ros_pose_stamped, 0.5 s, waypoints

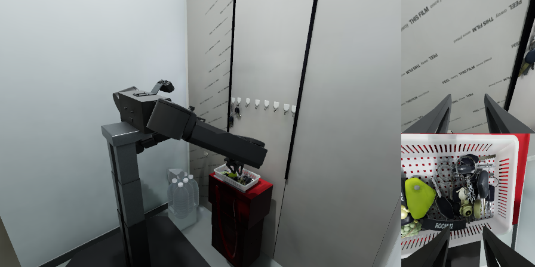R 573 -110 274, 17 -20 -97, -1 -98 20, 42. L 615 269 488, 100 6 -2, 6 -100 -1, 42. Base. Camera -206 -788 878, 57 75 -34, 79 -61 0
right_pose: {position: {x: 0.5726, y: -0.1098, z: 0.2736}, orientation: {x: 0.991, y: 0.002, z: 0.083, w: 0.101}}
right_gripper: {position: 0.0418}
left_pose: {position: {x: 0.6145, y: 0.2694, z: 0.4884}, orientation: {x: -0.714, y: -0.019, z: -0.700, w: 0.023}}
left_gripper: {position: 0.0422}
base: {forward: 0.0000, left: 0.0000, turn_left: 0.000}

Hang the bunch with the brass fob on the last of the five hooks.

right_pose: {position: {x: 0.5839, y: -0.1203, z: 0.2515}, orientation: {x: 0.991, y: 0.007, z: 0.089, w: 0.103}}
right_gripper: {position: 0.0412}
left_pose: {position: {x: 0.6146, y: 0.2694, z: 0.4886}, orientation: {x: -0.713, y: -0.019, z: -0.701, w: 0.023}}
left_gripper: {position: 0.0435}
base: {forward: 0.0000, left: 0.0000, turn_left: -0.001}
